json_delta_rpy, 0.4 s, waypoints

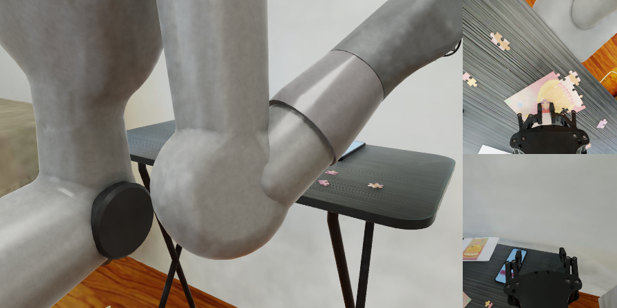R 459 -315 232, 92 28 -26, 29 -96 -2, 70. L 343 -13 20, 0 0 -100, -71 70 0, 13. Camera -292 -451 238, 78 56 -28, 58 -82 0

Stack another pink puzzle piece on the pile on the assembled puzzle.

{"left": {"position": {"x": -0.5, "y": -1.3, "z": -1.3}, "rotation": {"roll": 0.0, "pitch": 0.0, "yaw": -0.3}, "grip": 0.12}}
